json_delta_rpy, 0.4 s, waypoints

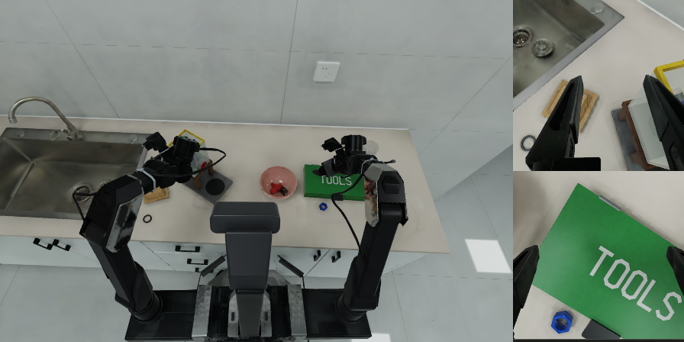R 459 -293 119, 50 27 -82, 46 -89 -1, 98. L 414 300 257, 66 59 -46, 67 -74 2, 49. Camera -95 -14 981, 52 -1 -85, 0 -100 1

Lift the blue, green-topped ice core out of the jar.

{"right": {"position": {"x": 54.3, "y": -145.4, "z": -0.5}, "rotation": {"roll": 9.0, "pitch": -16.2, "yaw": -19.4}}, "left": {"position": {"x": 20.4, "y": -64.4, "z": 33.4}, "rotation": {"roll": 1.7, "pitch": -0.7, "yaw": -25.4}, "grip": 0.48}}
